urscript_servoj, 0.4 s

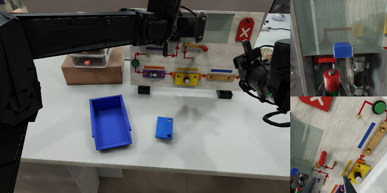R joints 21 74 43 16 16 66, 409 -207 221, 96 5 -27, -22 -47 -85, 30. L joints -38 121 110 -4 -25 83, 547 -20 273, 94 -20 -27, -27 3 -96, 15. Camera -30 33 483, 74 3 -67, 5 -100 1
servoj([0.3583, 1.2901, 0.7490, 0.2731, 0.2811, 1.1515]) # right
rq_move(168) # right
servoj([-0.6552, 2.1179, 1.9279, -0.0734, -0.4361, 1.4460]) # left
rq_move(210) # left

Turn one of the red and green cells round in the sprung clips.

rq_move(169) # right
servoj([-0.6554, 2.1146, 1.9311, -0.0643, -0.4349, 1.4424]) # left
rq_move(255) # left
